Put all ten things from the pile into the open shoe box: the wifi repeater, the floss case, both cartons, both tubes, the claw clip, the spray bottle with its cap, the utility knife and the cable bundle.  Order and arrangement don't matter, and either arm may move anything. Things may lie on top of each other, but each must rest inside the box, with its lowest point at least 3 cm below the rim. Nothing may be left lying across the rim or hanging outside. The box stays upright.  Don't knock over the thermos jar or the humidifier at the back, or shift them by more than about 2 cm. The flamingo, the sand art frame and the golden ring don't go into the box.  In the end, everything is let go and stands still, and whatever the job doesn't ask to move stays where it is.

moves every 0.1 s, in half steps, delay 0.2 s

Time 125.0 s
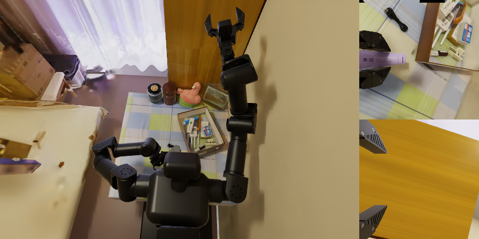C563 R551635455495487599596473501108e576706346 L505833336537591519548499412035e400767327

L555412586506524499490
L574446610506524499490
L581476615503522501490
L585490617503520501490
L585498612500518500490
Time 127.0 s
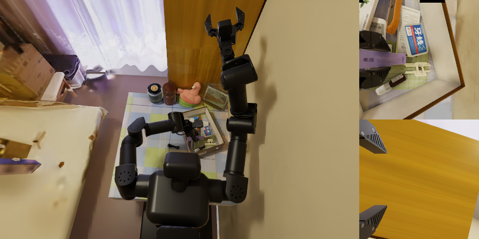C563 R551635455495487599596473501108e576706346 L542845385542591502503500400039e444759351

hold
hold
hold
hold
hold
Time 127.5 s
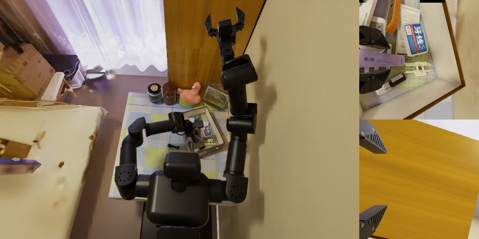C563 R551635455495487599596473501108e576706346 L542845384542591501503500400047e444758351

hold
L497480499
L497460499
L490416499502502499500
L479386496503504501500
L451384492504510502500
L428400480503514505500
L398444472502516508495e412462489
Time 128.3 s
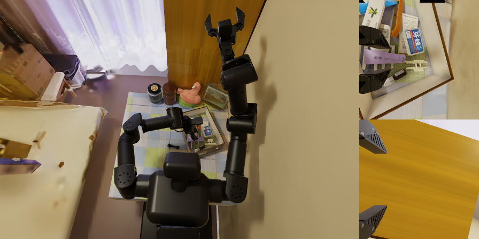C563 R551635455495487599596473501108e576706346 L538828383541591500501499400047e438751353

L385476463502520508495e402476476
L380514457501518509494
L388534459503518510500
L410568465501514509500
L432588471499512505500
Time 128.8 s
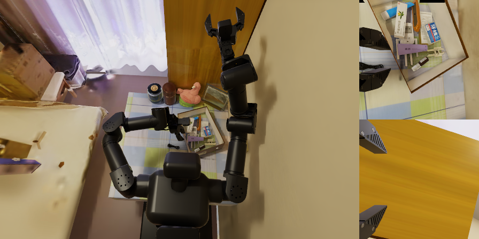C563 R551635455495487599596473501108e576706346 L511820376534594496487501401042e417742349

L455584475498506504500
L470570481e484538481
L489536493e491526489
L496514493
hold
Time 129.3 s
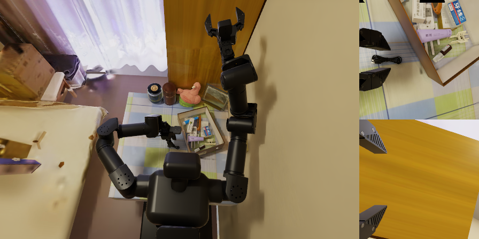C563 R551635455495487599596473501108e576706346 L497837371529595494480500402041e408746344

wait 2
L503524501500502500500
L503548501500504500500
L500562496
L498562497499502498500
L499550498
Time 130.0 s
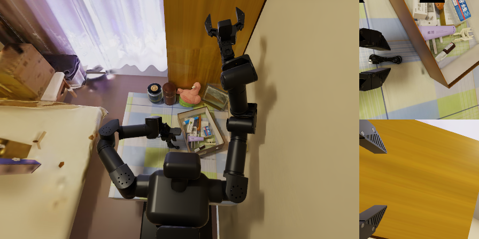C563 R551635455495487599596473501108e576706346 L498844371530595494479501402041e409750343

L498542497
L501534497
L499534498
L499522498499500503460
L499510498499500503460
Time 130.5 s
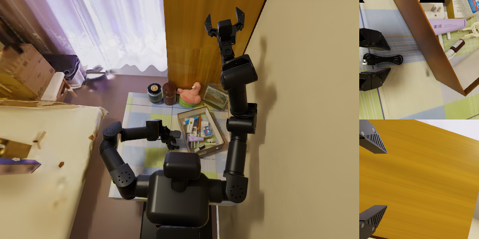C563 R551635455495487599596473501108e576706346 L498854371531595493478501402041e411755343

L502504499500500500469e500508496
L498504501500500500485e497510495
L497488499500500500485
L497472499500500500485
L500438500
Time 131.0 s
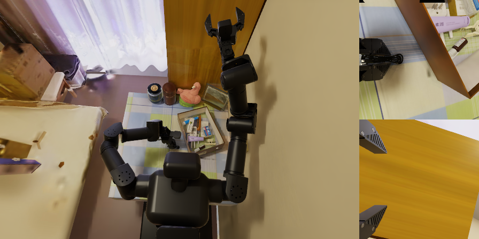C563 R551635455495487599596473501108e576706346 L498856371530595493477500403015e411756342

L504414502
L506416506
L504428502
L501462502
L502486503
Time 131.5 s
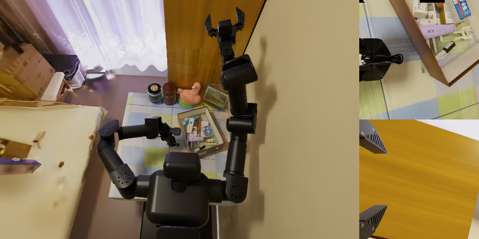C563 R551635455495487599596473501108e576706346 L497840371530595493478499403015e408750343

hold
hold
L503472498
L505446497
L539418503
L567408503502500496490
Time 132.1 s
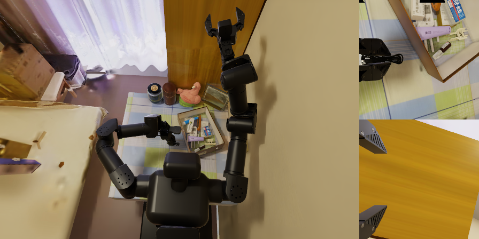C563 R551635455495487599596473501108e576706346 L498834370530595492478499403015e409747344

L605432501
L620466503
L631490497e615530534
L630498500498500497490e618534523
L624516494
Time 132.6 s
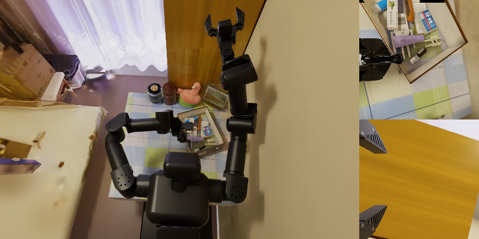C563 R551635455495487599596473501108e576706346 L520819370531595494477501403015e424744351

L614532500
L572566500
L533594501
L504596500
L501578495
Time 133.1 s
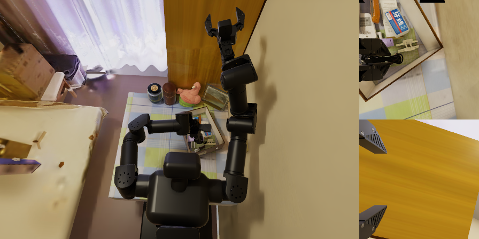C563 R551635455495487599596473501108e576706346 L546828370533594493477501403015e448752353

L499556498
L499544498e500530488
L500534500e500526488
L501530495
L502518499499500498514
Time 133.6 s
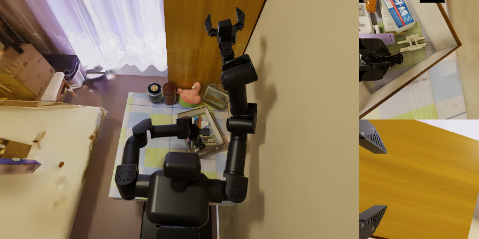C563 R551635455495487599596473501108e576706346 L546844370532594493477500403015e451760351

L502510499499500498513
L500504500502500499511
L498502501502500499505
hold
hold
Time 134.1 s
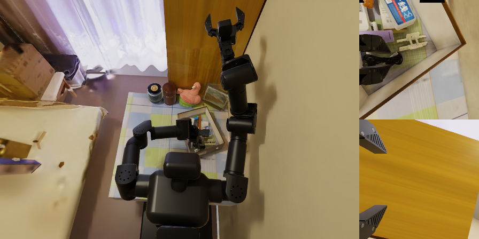C563 R551635455495487599596473501108e576706346 L546847370533594492477500403026e450763350

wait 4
L500478500
L502456499
L497410506
L487380510
L464374526500500493500
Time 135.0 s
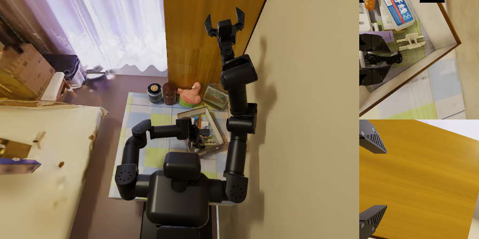C563 R551635455495487599596473501108e576706346 L546841369533594492477500403027e448760350

L441384530498500489500
L415418541499500487500
L409442542500502484500
L415470536498498489500e411500476
L437478528498500492500e438506478
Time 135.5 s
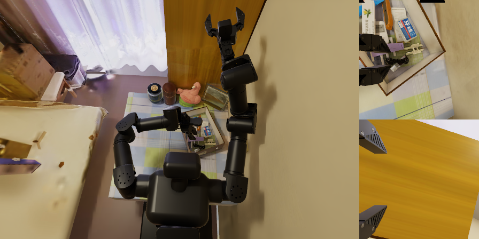C563 R551635455495487599596473501108e576706346 L532815376541591490477500403027e432749353

L474490506497502495500
L490498503
hold
hold
hold
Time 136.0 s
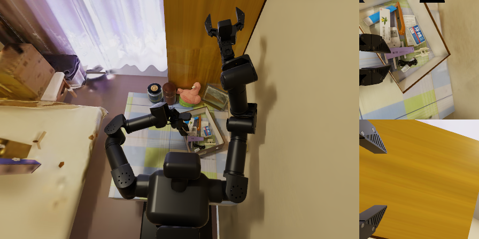C563 R551635455495487599596473501108e576706346 L521812380545589489477500403027e420749349

hold
hold
hold
hold
hold
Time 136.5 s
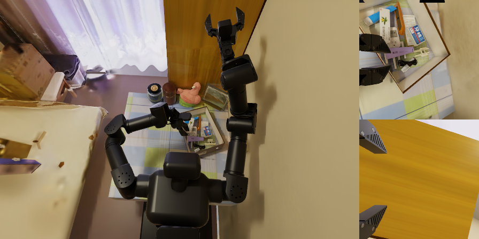C563 R551635455495487599596473501108e576706346 L521812380545589489477500403027e420749349

hold
hold
hold
hold
hold
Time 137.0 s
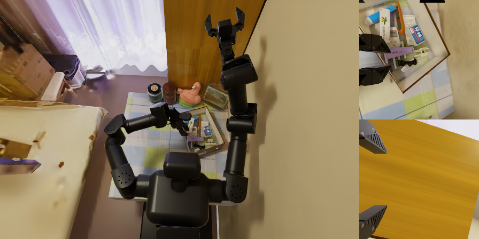C563 R551635455495487599596473501108e576706346 L521812380545589489477500403027e420749349

done
